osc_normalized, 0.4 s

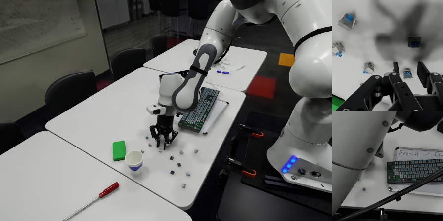R 487 59 18, -4 35 -94, -100 -9 1, 34. Camera 154 567 689, 41 -68 -60, -87 -50 -2

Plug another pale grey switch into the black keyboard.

[-0.002, 0.003, -0.001, -0.003, -0.006, -0.001, 0.24]
